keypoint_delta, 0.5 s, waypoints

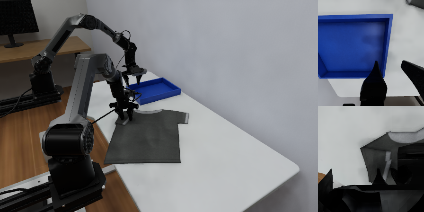R -164 580 889, 10 99 7, 97 -8 -23, 36. L -156 512 1147, 0 100 0, -87 0 -50, 60. Camera 602, 0 50 87, 100 0 0

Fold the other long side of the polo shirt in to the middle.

R505506499505500498496501500 L500500500496500498504500502
